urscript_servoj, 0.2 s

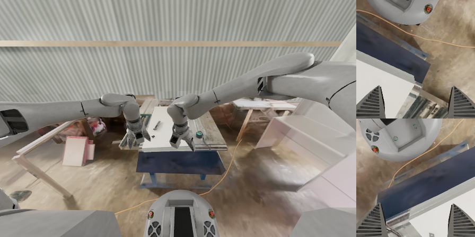R joints 31 -19 -117 -110 -1 -31 70, 342 -20 156, 23 -13 -96, 50 87 0, 119. L joints -9 68 92 -116 25 -9 -78, 371 279 156, 22 13 -97, -50 87 0, 119. Base. Camera -114 24 674, 84 0 -55, 0 -100 0
servoj([0.5396, -0.3358, -2.0375, -1.9142, -0.0193, -0.5366, 1.2140]) # right
rq_move(2) # right
servoj([-0.1634, 1.1846, 1.6054, -2.0191, 0.4443, -0.1538, -1.3672]) # left
rq_move(2) # left
set_base([0.000, 0.000, 0.0000])

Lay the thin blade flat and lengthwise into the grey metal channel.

rq_move(3) # left
set_base([0.010, 0.000, -0.0039])
